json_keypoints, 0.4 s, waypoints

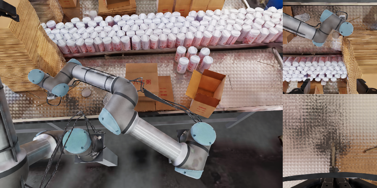R 386 518 27, 24 1 -97, -4 100 0, 3. L 316 432 652, 50 0 -86, 0 100 0, 88. Camera -190 -13 1020, 47 0 -88, -5 -100 -2
{"right": {"points": [356.8, 517.3, 143.9, 386.2, 506.8, 27.5, 385.3, 529.7, 27.4]}, "left": {"points": [256.0, 431.8, 756.0, 316.3, 485.5, 652.2, 316.6, 378.0, 652.4]}}

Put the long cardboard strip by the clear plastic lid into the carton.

{"right": {"points": [454.9, 434.7, 197.9, 480.6, 420.9, 81.1, 482.3, 440.8, 80.8]}, "left": {"points": [256.0, 431.9, 756.0, 316.2, 485.6, 652.2, 316.5, 378.0, 652.4]}}
